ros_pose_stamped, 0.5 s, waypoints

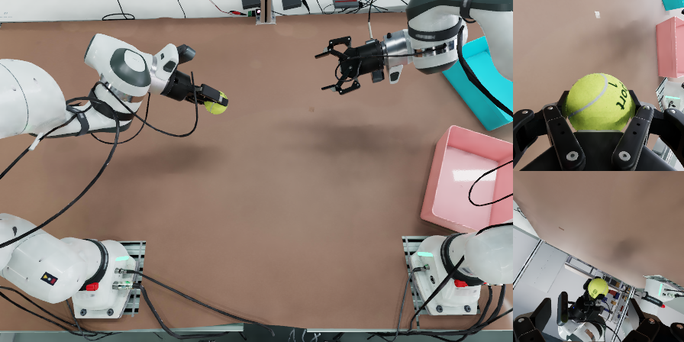R 503 -142 273, -3 92 -39, -89 -20 -41, 88. L 437 148 232, -1 -73 -68, -37 -63 69, 69. Camera -49 28 1024, 33 2 -95, -1 -100 -2
right_pose: {position: {x: 0.5032, y: -0.1416, z: 0.2734}, orientation: {x: -0.716, y: 0.428, z: 0.298, w: 0.464}}
right_gripper: {position: 0.0879}
left_pose: {position: {x: 0.4367, y: 0.1481, z: 0.2322}, orientation: {x: 0.899, y: -0.175, z: 0.069, w: 0.395}}
left_gripper: {position: 0.0688}

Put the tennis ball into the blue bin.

right_pose: {position: {x: 0.5098, y: -0.0941, z: 0.2514}, orientation: {x: -0.689, y: 0.444, z: 0.303, w: 0.486}}
left_pose: {position: {x: 0.4954, y: -0.0089, z: 0.2277}, orientation: {x: 0.823, y: -0.179, z: 0.112, w: 0.527}}
left_gripper: {position: 0.0290}
